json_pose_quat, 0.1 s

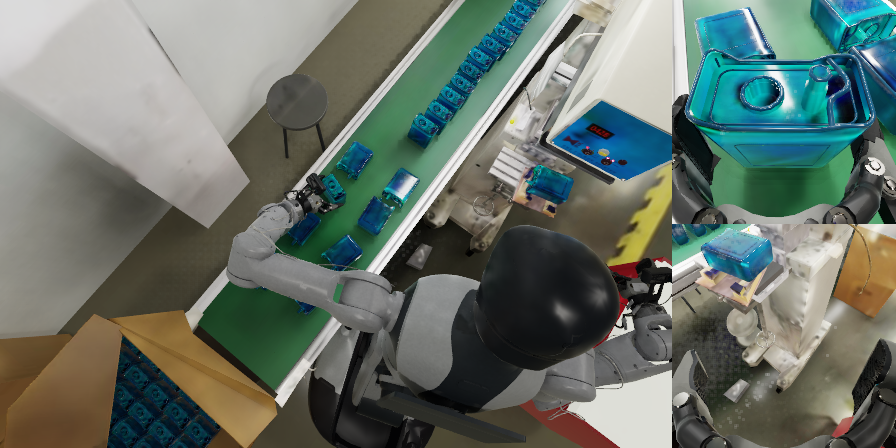R 360 -452 239, 89 36 -28, 38 -93 1, 121. L 352 434 83, 76 -58 -30, -61 -79 0, 109. Camera -46 295 1290, 23 8 -97, 31 -95 0
{"right": {"position": [0.360, -0.452, 0.239], "rotation": [0.111, -0.784, -0.156, -0.590], "gripper": 0.121}, "left": {"position": [0.352, 0.434, 0.083], "rotation": [0.190, 0.764, -0.260, 0.559], "gripper": 0.109}}

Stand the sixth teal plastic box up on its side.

{"left": {"position": [0.351, 0.435, 0.081], "rotation": [0.191, 0.764, -0.258, 0.560], "gripper": 0.068}}
